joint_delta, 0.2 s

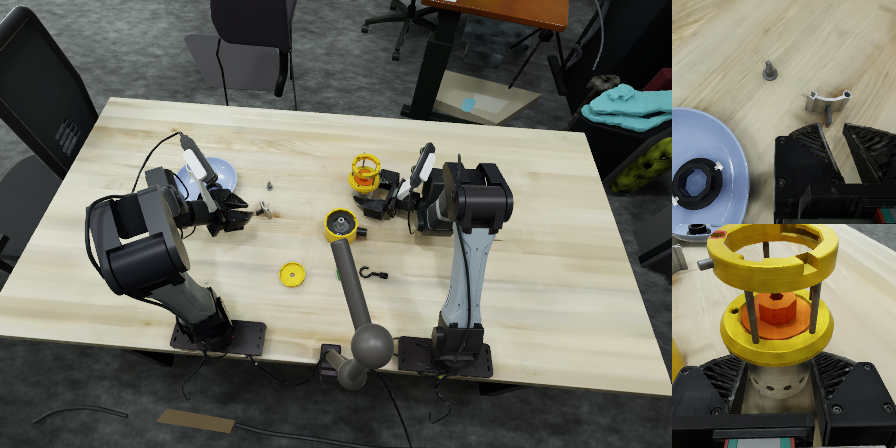R joints 4 132 50 59 -64 -21, 421 -45 25, 34 93 -17, 94 -34 0, 56. L joints 29 88 38 -24 54 72, 306 242 62, 53 -63 -57, -77 -64 -2, 22. Camera -170 -8 846, 50 3 -87, 9 -100 2

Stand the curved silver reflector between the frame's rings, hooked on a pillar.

R500500500500500500459 L477526478569491463499
